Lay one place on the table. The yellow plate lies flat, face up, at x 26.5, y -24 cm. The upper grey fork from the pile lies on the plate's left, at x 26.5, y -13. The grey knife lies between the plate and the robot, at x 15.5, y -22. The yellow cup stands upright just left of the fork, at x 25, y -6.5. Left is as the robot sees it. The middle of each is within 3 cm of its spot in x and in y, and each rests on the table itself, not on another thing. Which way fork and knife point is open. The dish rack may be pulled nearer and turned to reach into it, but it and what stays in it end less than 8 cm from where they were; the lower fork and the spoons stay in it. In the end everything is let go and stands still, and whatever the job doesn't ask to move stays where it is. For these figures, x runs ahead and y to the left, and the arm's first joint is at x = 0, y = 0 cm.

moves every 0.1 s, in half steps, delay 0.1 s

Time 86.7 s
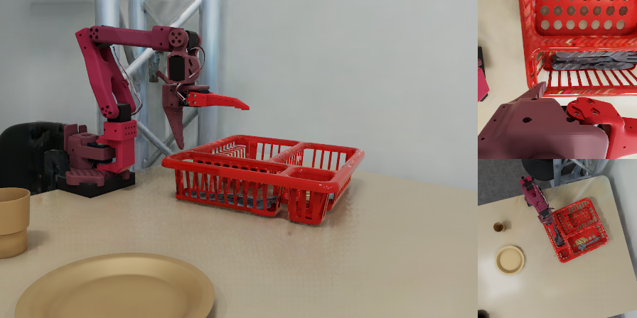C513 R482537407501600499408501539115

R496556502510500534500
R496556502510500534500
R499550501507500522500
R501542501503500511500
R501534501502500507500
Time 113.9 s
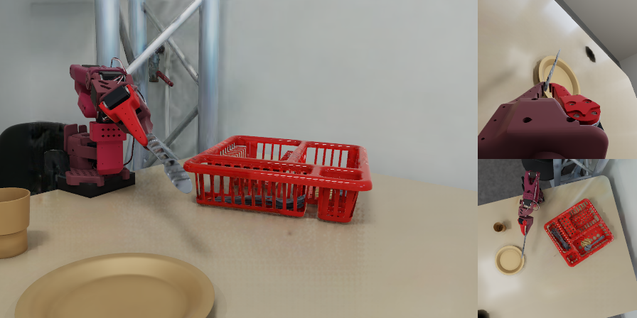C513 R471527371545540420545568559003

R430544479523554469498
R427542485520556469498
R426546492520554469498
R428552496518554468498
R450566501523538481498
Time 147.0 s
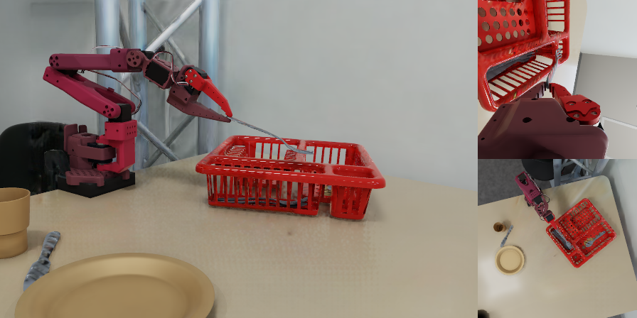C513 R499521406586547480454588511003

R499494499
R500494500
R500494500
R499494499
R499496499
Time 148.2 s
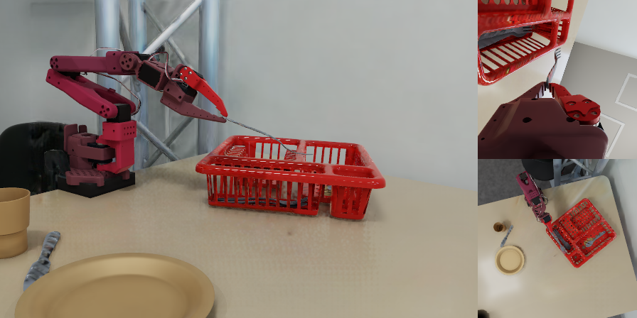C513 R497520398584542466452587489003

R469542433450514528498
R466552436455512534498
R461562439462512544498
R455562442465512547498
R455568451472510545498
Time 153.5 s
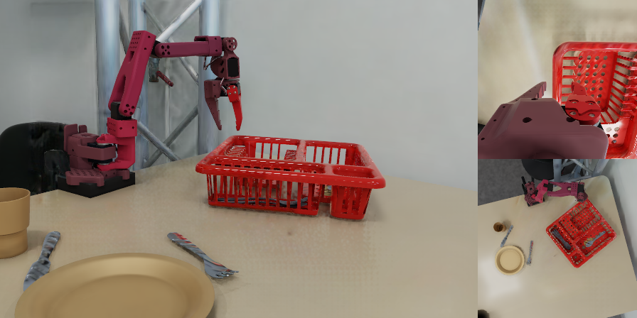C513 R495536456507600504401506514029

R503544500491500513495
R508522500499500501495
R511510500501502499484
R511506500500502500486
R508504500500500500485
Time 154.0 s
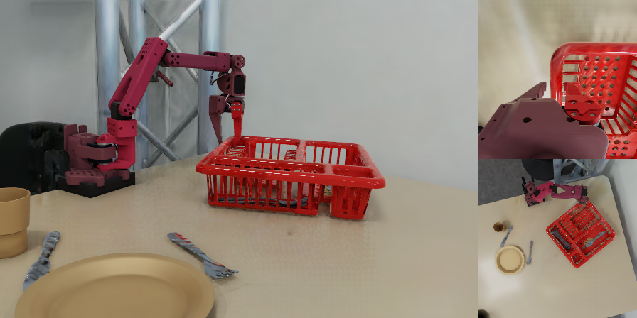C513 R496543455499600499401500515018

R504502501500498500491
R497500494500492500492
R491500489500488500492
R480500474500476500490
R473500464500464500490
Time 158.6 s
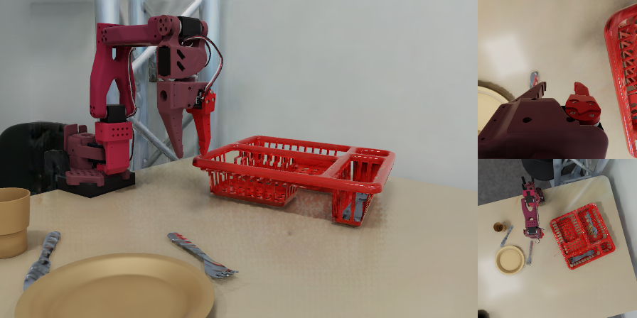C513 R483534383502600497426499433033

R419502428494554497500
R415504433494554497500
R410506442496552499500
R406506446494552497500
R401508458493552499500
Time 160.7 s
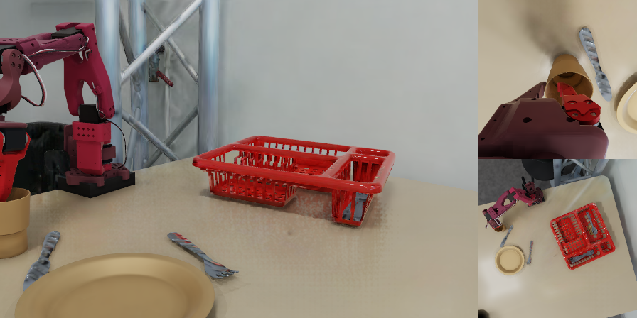C513 R434545358496599486402499520010

R503504500500500500493
hold
hold
hold
R503484503
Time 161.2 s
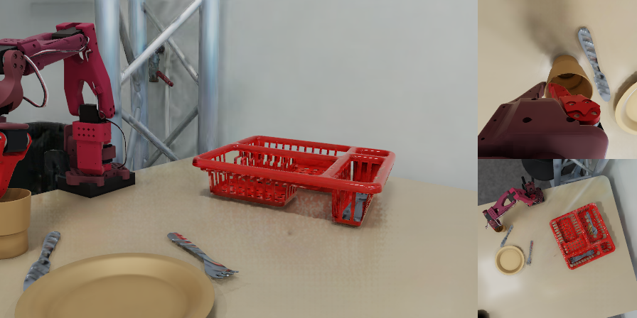C513 R434545357496599486402499519002

R503468503
R501456501
R500448494
R500468497
R500486497
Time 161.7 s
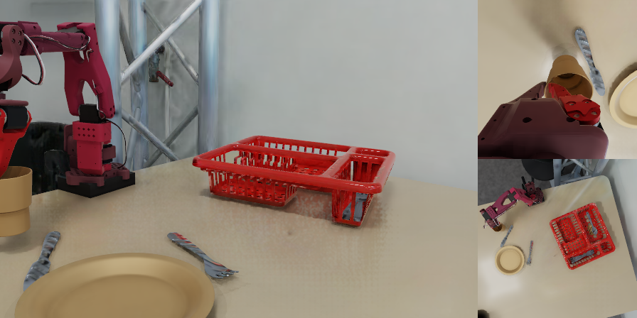C513 R435539358497599488402499519002

R500494500
R500494500
R500492500
R500492500
R500496500
hold
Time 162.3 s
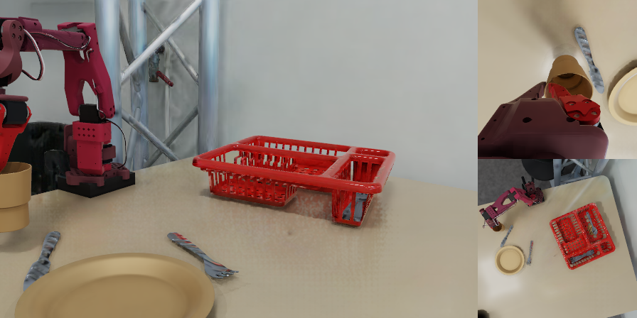C513 R435538358497599487402499519002

hold
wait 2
R542500495500480500499
R585500491500460500499
R602502496503454500499
R599504504503454500499
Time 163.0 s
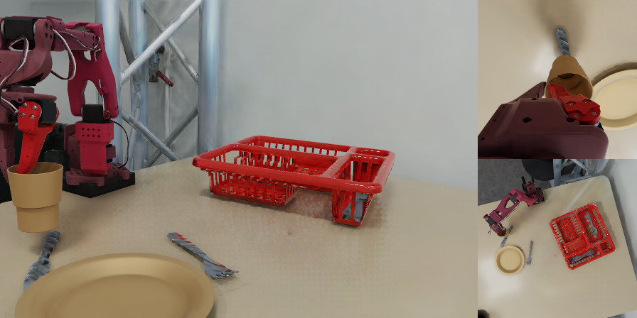C513 R446537357499599485400499501002

R598506514503454500499
R597506521503456500499
R595506530503454500499
R591506537501454501499
R587506547501456501499
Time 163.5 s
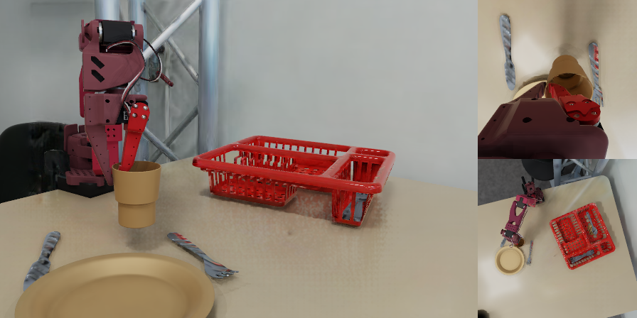C513 R472537362505599486409499459002

R583506555503454503499
R563526547503464503499
R544544535501474501499
R519550520503488503499
R503544508
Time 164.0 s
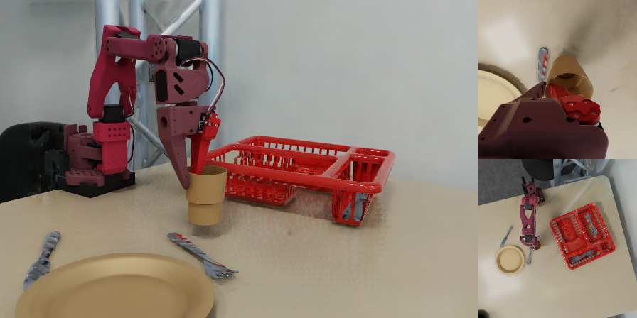C513 R489541373509599488426499433002

R497526500503500503514
R496512499503502503513
R491498498501504501520
R490488499501504501512
R494490497500502500507
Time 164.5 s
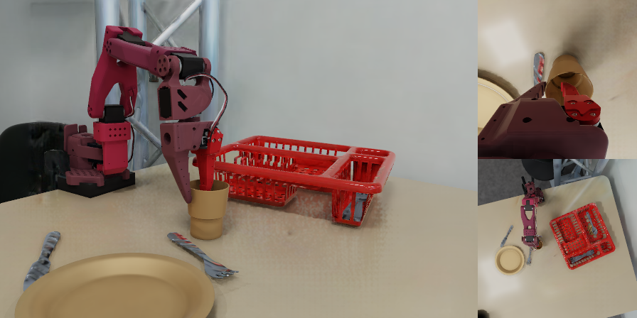C513 R489545374508599490427499432020

R497498497
R497500497
R497500497
hold
R497500497
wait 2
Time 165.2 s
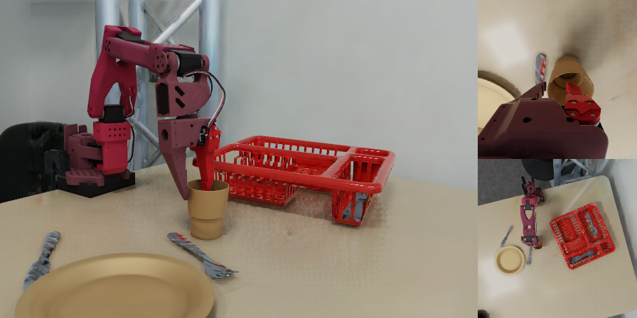C513 R488544374508599490426499433023

R493466505
R489434512
R477432525491500492514
R462450541487500488514
R466472537491500492522
R481484521494500495515
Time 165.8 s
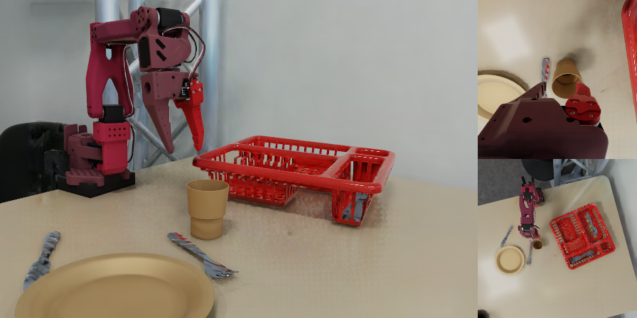C513 R482530380512598485426499433038

R486490515496500496509
R486494512
R488496510499500499500
R491496510
R491496510499500499500
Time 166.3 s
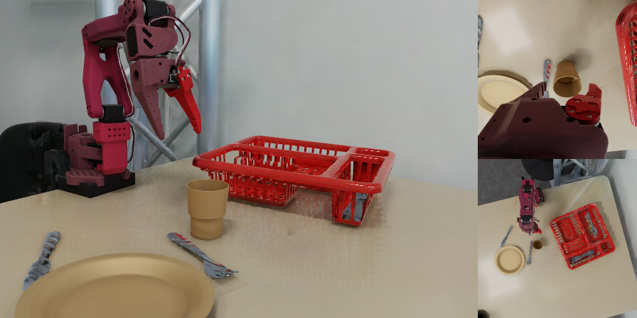C513 R479527383516597480425499434049

R491496510
R492496509499500499500
R495500506
R497502503
R499504501
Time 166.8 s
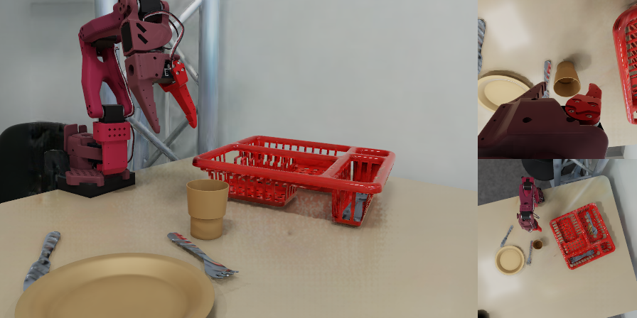C513 R478526385518596479425499434049

R499504501
R499504501
hold
hold
hold
hold
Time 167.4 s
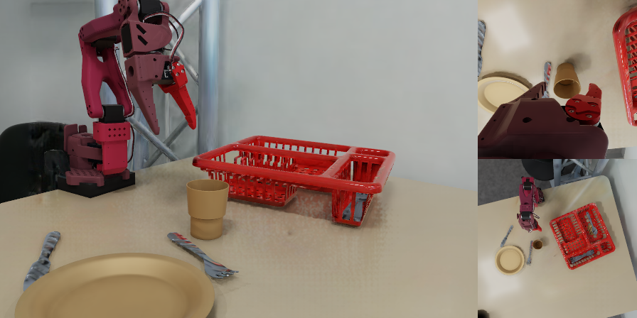C513 R477526385517596479425499434049

hold
hold
hold
hold
hold
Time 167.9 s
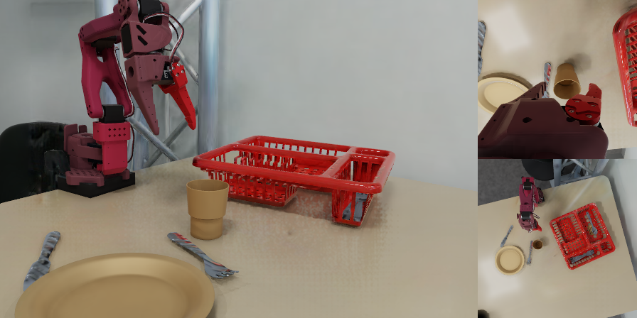C513 R477526385517596480425499434049

hold
hold
hold
hold
hold
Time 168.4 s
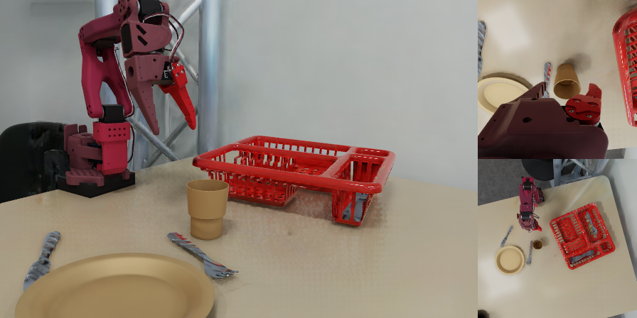C513 R477526385517596480425499434049

done
